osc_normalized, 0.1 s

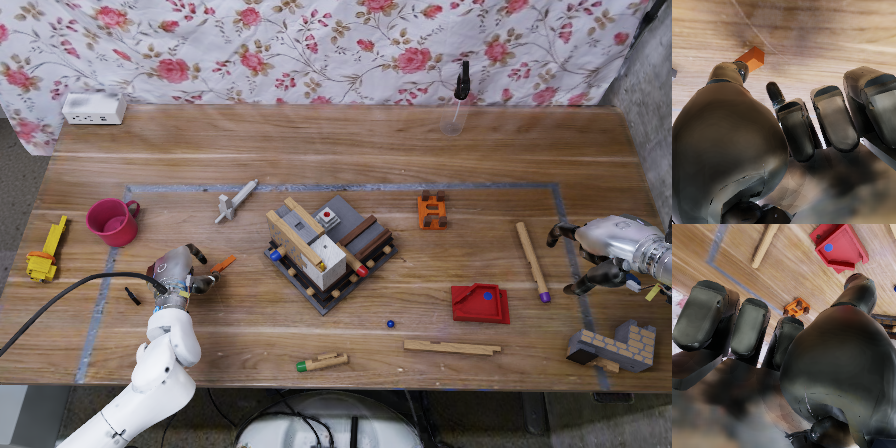R 468 -382 271, -3 26 -97, -99 -11 0, 70, tips -6 -132 242, -7 -217 242, 9 -150 145, 31 -152 139, 49 -153 126. L 558 270 37, 37 -34 -87, 68 74 0, 26, tips -32 154 225, -32 191 223, -17 159 128, 3 163 122, 21 171 111. Camera 109 -12 1041, 49 1 -87, 2 -100 0

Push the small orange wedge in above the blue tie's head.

[0.000, 0.000, 0.000, 0.000, 0.000, 0.000, -0.50, 0.000, 0.000, 0.000, 0.000, 0.000, 0.000, 0.000, 0.000, 0.000, 0.000, 0.000, 0.000, 0.000, 0.000, 0.000, 0.001, -0.002, -0.005, 0.000, 0.000, 0.000, 0.45, 0.000, 0.000, 0.000, 0.000, 0.000, 0.000, 0.000, 0.000, 0.000, 0.000, 0.000, 0.000, 0.000, 0.000, 0.000]
